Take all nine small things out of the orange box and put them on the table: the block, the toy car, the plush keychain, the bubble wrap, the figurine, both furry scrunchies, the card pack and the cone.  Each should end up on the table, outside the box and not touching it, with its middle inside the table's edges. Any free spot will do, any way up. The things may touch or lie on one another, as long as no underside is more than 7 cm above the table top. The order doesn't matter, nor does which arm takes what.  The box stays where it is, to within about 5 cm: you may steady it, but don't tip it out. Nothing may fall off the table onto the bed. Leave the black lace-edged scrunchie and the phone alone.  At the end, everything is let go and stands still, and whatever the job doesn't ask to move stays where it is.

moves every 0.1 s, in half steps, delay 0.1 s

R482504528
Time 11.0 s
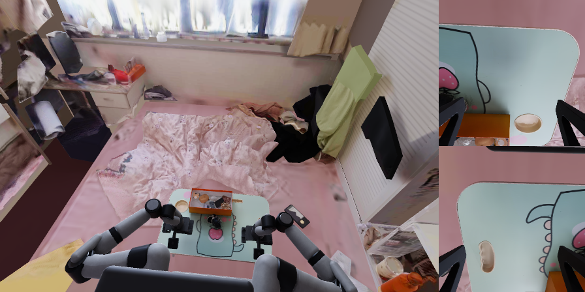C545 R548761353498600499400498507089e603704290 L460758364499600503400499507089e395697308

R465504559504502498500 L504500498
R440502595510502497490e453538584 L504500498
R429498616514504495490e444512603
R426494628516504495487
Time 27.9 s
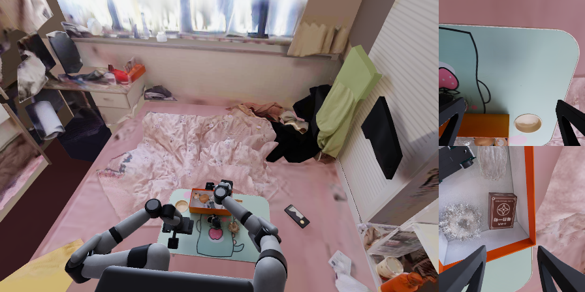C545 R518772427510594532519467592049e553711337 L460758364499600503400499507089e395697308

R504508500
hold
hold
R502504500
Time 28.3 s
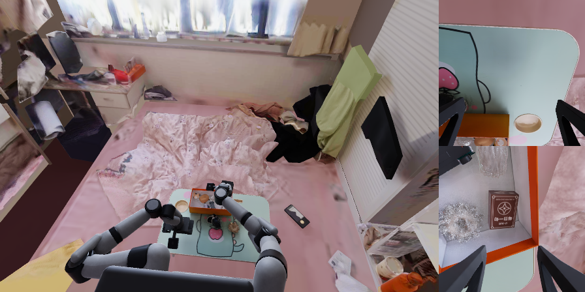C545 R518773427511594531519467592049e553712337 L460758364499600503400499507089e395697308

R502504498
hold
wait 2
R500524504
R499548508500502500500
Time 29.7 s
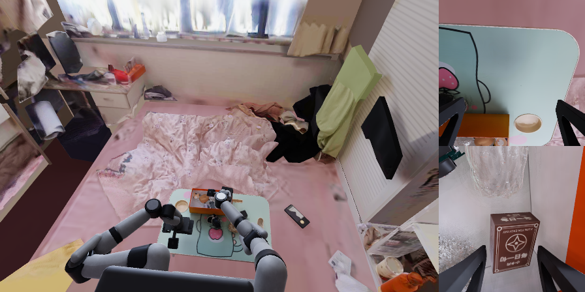C545 R519792429511594531520467592049e543717336 L460758364499600503400499507089e395697308

R496508502500500502495
R498504500500500502495
R500502498500500500490
R498502498500500500490
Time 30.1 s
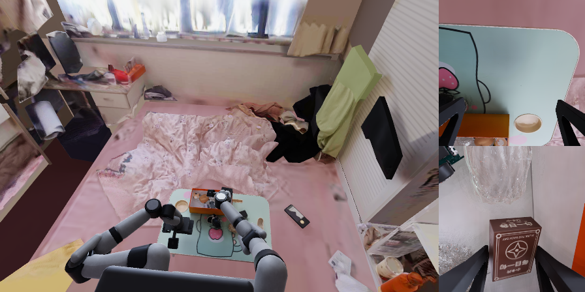C545 R518794429511594531521467592044e541718337 L460758364499600503400499507089e395697308

R498500498500500500495
R500502498500500500495
R500502498500500500495
R498502498500500500505
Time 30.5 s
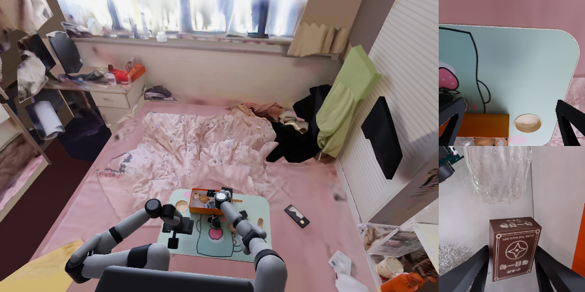C545 R518794429511594531521467592044e542718336 L460758364499600503400499507089e395697308

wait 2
R498484496
R494466495
R489426493
R493398491
R506388498
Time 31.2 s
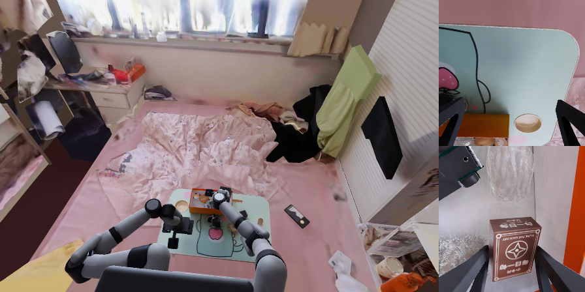C545 R516786426510595530520468593044e546717336 L460758364499600503400499507089e395697308

R518400499
R566446495
R598478498
R636504497
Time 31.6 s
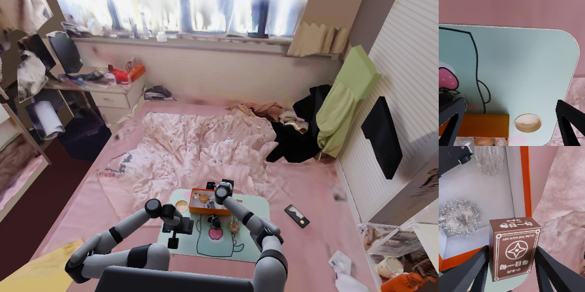C545 R521769426510594533519466592044e557711335 L460758364499600503400499507089e395697308

R648512498
R644510498
R636508499
R604524500
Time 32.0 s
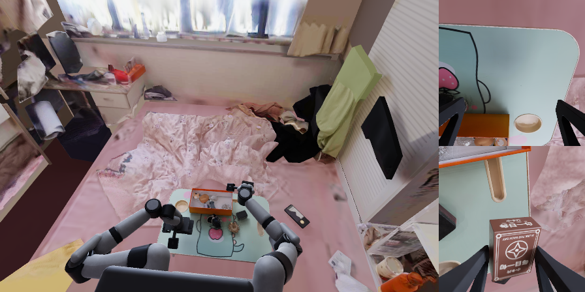C545 R549772425511594531520467592044e572711329 L460758364499600503400499507089e395697308

R578542500
R534570497
R510584497
R496568500e472538500
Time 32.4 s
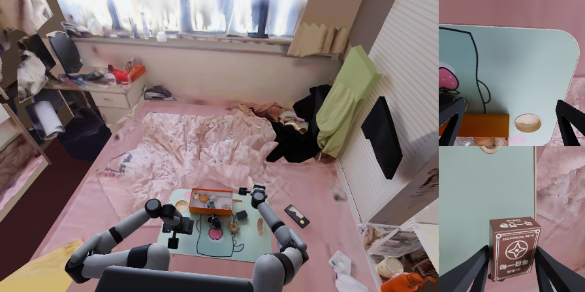C545 R564783425512594531521467592044e576714325 L460758364499600503400499507089e395697308

R492544505e476528500
R497526506
R501514508
R501500510504500500514
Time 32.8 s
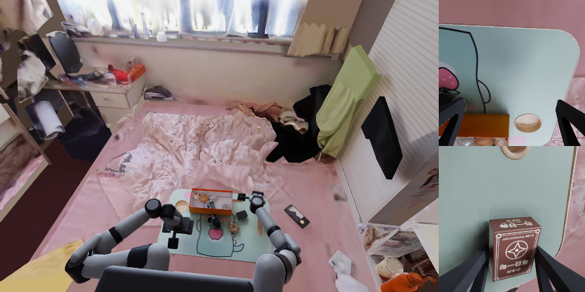C545 R563794423511595530521468593044e572720324 L460758364499600503400499507089e395697308

R501494508502500500514
R501492508502500498510
R500494506
R500494504
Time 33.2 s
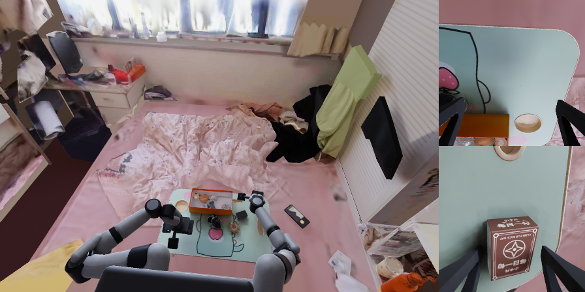C545 R563794424511594531521467592056e571720325 L460758364499600503400499507089e395697308

R502494504
R502496504
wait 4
R497468488
R494436478
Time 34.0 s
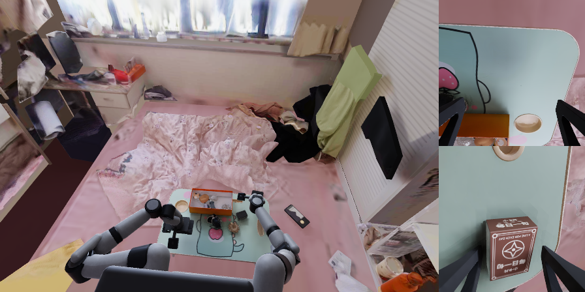C545 R562793424511594531520467592057e572719324 L460758364499600503400499507089e395697308

R488408473496498502500
R487402467492496503500
R464420475488494505500
R440440483485492509500
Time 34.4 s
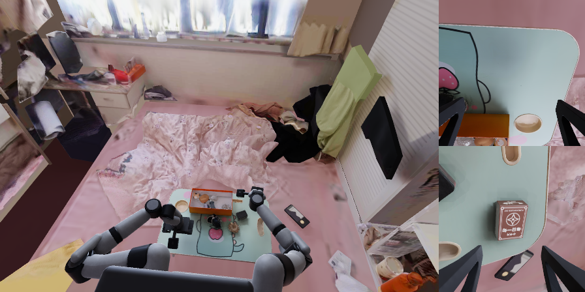C545 R559776419510595528519470594057e579713323 L460758364499600503400499507089e395697308

R405466492477490512495
R373480498473486514495
R358488504473484516494
R358488508473484516500
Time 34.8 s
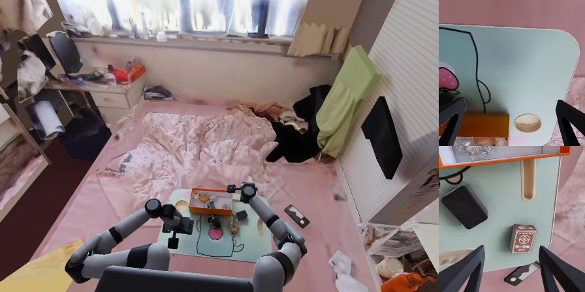C545 R545770418503599515516485598052e575708328 L460758364499600503400499507089e395697308

R376502504477486514500
R394512501485490511500
R436524497491494507500e451486520
R465528495494496504500e473486512
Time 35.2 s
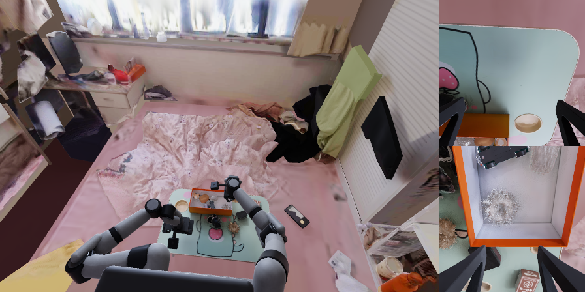C545 R519771419493600499507502600050e558706338 L460758364499600503400499507089e395697308

R494522498
R494516498
R492512497
R492506497
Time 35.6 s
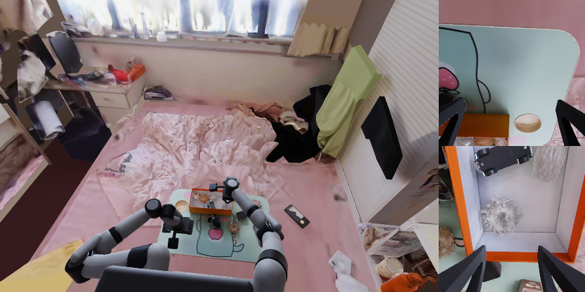C545 R518775419493600497508503600050e555705339 L460758364499600503400499507089e395697308

R496504496
R498504496
R498504496
R496504496
R496504496
hold
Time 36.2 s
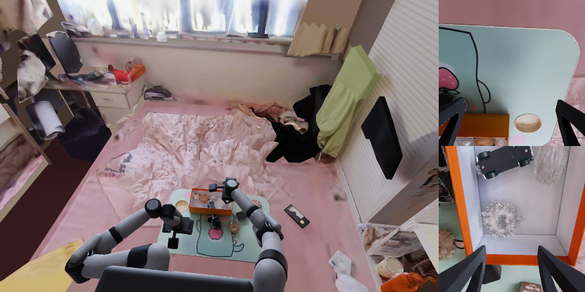C545 R518775419493600497507503600050e554706339 L460758364499600503400499507089e395697308

hold
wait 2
R498522494499500492500
R495544488499498484500
R495558486499500486500
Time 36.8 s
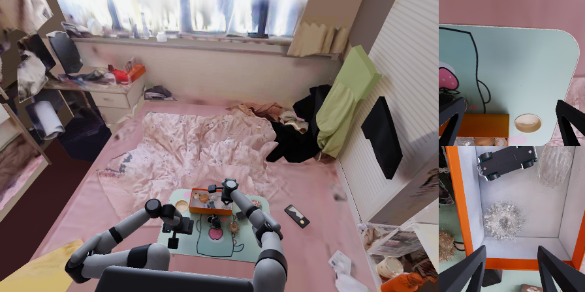C545 R517778418495600497506504600050e553706339 L460758364499600503400499507089e395697308

R497556492
R506544498
R506538496
R502522502
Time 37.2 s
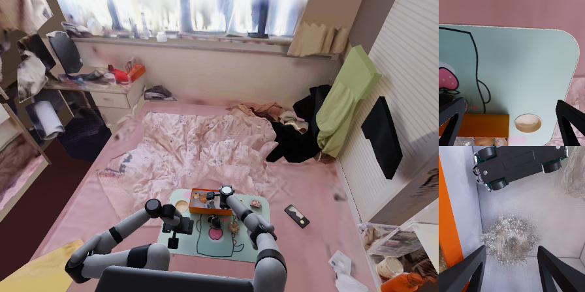C545 R516789415500600496506504600050e549710339 L460758364499600503400499507089e395697308

R500516502
R503510510506500500500
R505504518510500499500
R508498525516502499500
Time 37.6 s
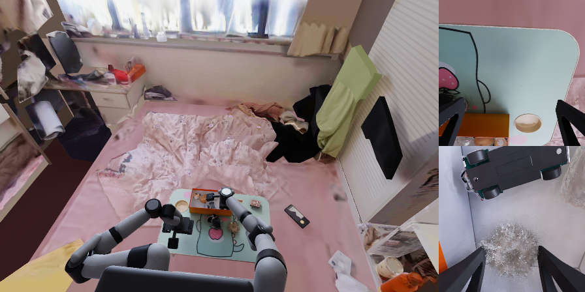C545 R516792416500600499506501600049e548711338 L460758364499600503400499507089e395697308

R509492531520502498500
R504492528518502499500
R512494523514502497500
R511486513506502498506
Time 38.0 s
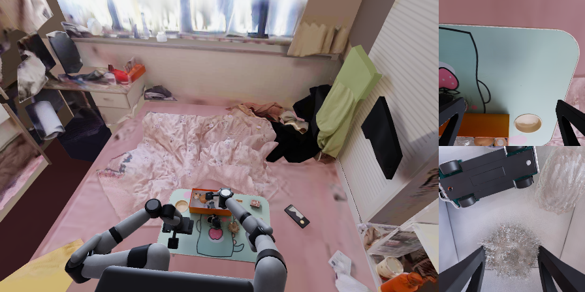C545 R515792421500600510504490599049e548712338 L460758364499600503400499507089e395697308

R508474505502502500506
R506472498502502500510
R509476493502502498507
R507490491
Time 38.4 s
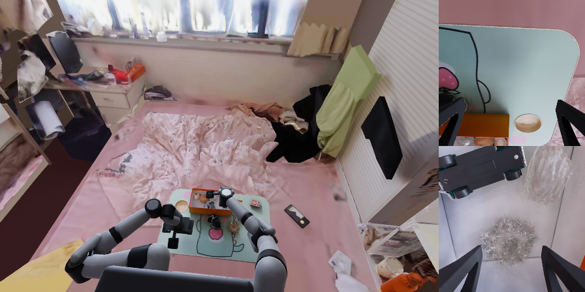C545 R515788422500599513505487599059e550712337 L460758364499600503400499507089e395697308

R508498497
R506498502
R506496500
R504496502
R506496500
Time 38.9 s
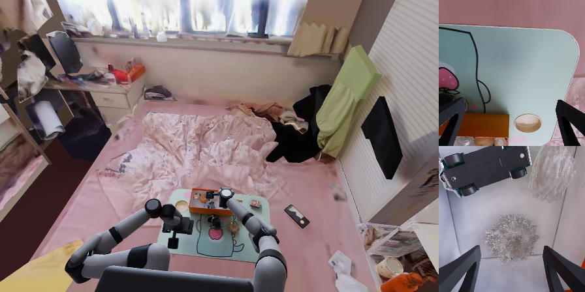C545 R516788421500599513505487599060e552712337 L460758364499600503400499507089e395697308

R504496502
hold
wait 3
R500516502496504500500
R500532506494506500500
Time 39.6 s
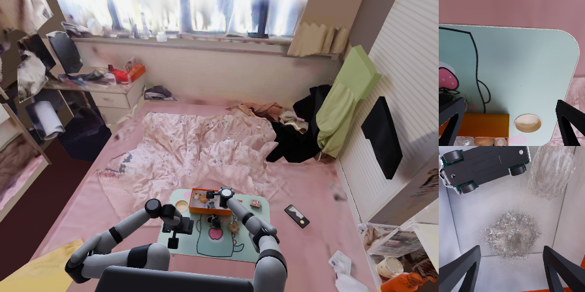C545 R516788421501599512506488599060e551712337 L460758364499600503400499507089e395697308

R498534504
R486526503
R488522501
R496518500
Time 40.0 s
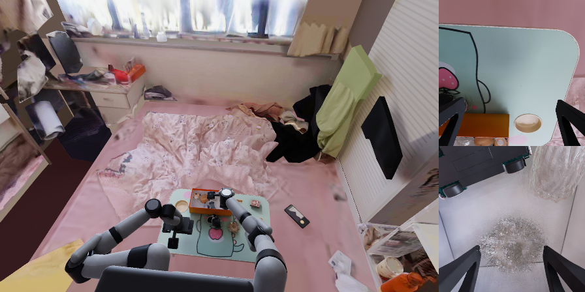C545 R517793421501600509509491599060e547712338 L460758364499600503400499507089e395697308

R498510500500498500495
R498504502502498502495
R498502502502500502490
R496502502502500500490
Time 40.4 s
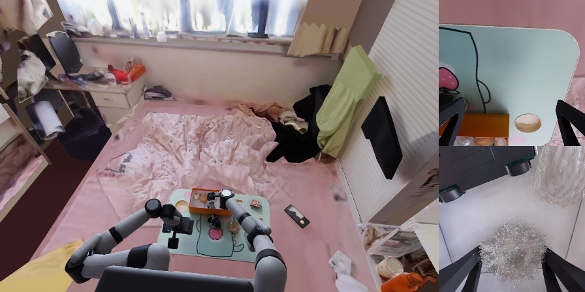C545 R517795421501600509509491599054e546713338 L460758364499600503400499507089e395697308

R494500502502498500490
R498502502500498500490
R500502502500500500490
R500502502500500500490
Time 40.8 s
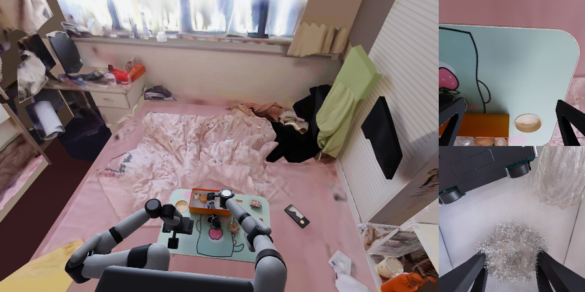C545 R517795421501600509508491599042e546713338 L460758364499600503400499507089e395697308

R498500500500500500495
R500502500500500500495
R500500500500500500495
R500500500500500500505
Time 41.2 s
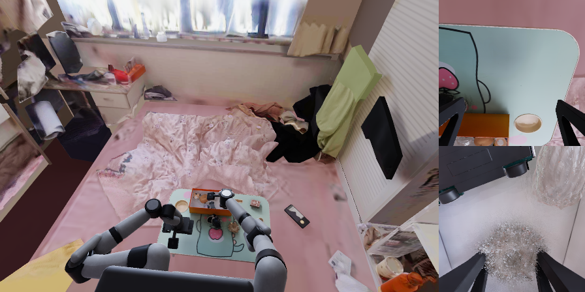C545 R517795421501600509508491599042e546713338 L460758364499600503400499507089e395697308

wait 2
R498484498
R496468496
R492436495
R498412494
R509406487
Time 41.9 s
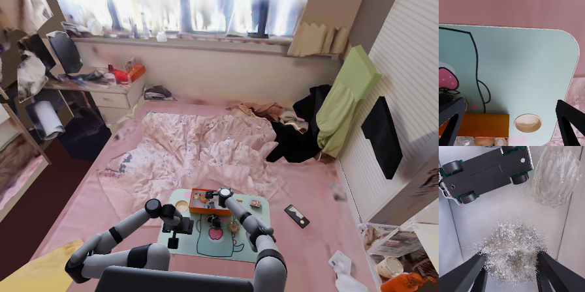C545 R515787420500600509508491599042e550712337 L460758364499600503400499507089e395697308

R516416477
R546456448
R570486428
R595512408
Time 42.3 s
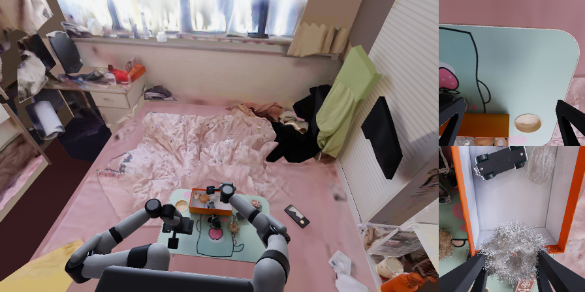C545 R518771415499599513507488599042e563706334 L460758364499600503400499507089e395697308

R604518399496504498500
R598518402
R593518404
R568540426
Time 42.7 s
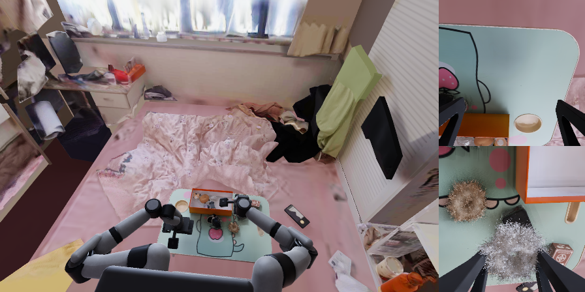C545 R536773397500599512507488599042e583705322 L460758364499600503400499507089e395697308

R548560446
R519574468
R501576482
R498560494
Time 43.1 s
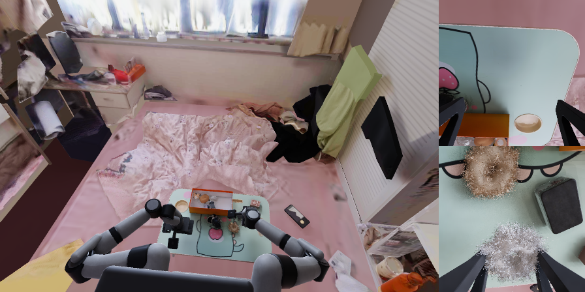C545 R545785388501599511509489599042e589707313 L460758364499600503400499507089e395697308

R494546495
R496528500
R498520502
R498508502500498500524
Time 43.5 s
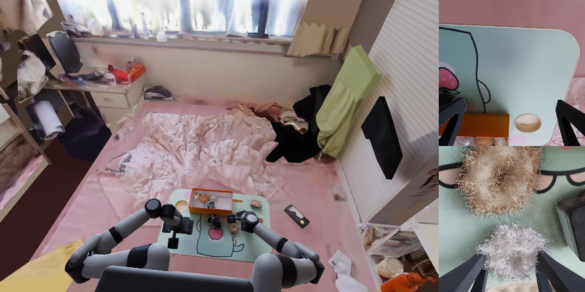C545 R545794387500600509509491599042e587712313 L460758364499600503400499507089e395697308

R498504500500498500524
R500500500500500500515
hold
hold
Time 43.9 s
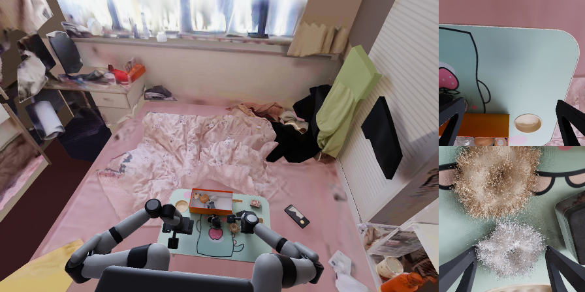C545 R544794387500600509508491599065e587713313 L460758364499600503400499507089e395697308

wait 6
R500470496
R500438494
R496402494504492498500
R498390496506486498500
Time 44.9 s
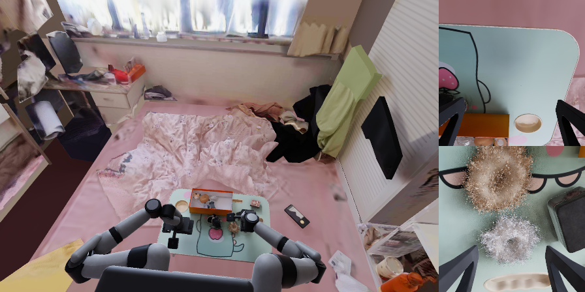C545 R544786387500599511507489599065e588709313 L460758364499600503400499507089e395697308

R486406503508478497500
R477426518508474497500
R453452536510466497496
R436468553512462497500
